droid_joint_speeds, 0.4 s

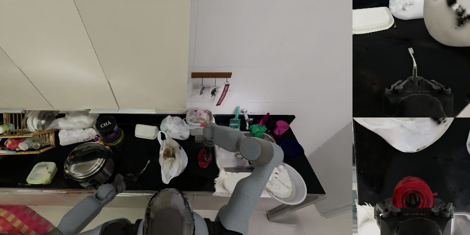R joints -107 -71 50 97 72 -22 -49, 466 -219 118, 0 0 -100, 100 -6 0, 91. L joints 139 -17 -68 -126 -60 18 4, 390 254 10, 63 -44 -64, -57 -82 0, 10. Camera -67 -27 1164, 65 1 -76, -1 -100 -2

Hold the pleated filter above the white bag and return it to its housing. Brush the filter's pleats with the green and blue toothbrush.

[0.00, -0.01, 0.00, -0.02, 0.00, -0.01, -0.02, 0.50, 0.00, -0.01, 0.00, 0.00, 0.00, 0.00, 0.00, 1.00]
